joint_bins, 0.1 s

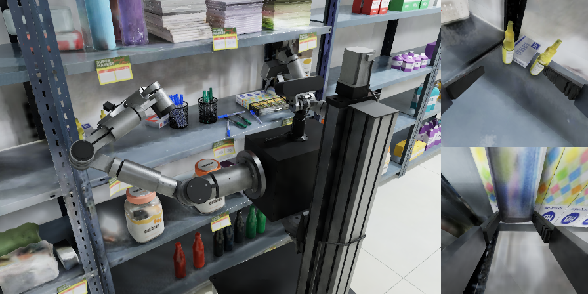R joints -2 106 -94 60 -9 -123 8, 682 -321 62, 45 -5 -89, -2 100 -7, 45. L joints -53 35 5 -120 -80 111 -96, 516 531 111, 67 44 -59, 64 -75 16, 92. Torso joints 311. Base. Camera -652 663 638, 77 -40 -49, -46 -89 0

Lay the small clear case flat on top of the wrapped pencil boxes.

126 128 128 129 127 128 128 93 128 128 128 128 128 128 128 255 128 128 128 128
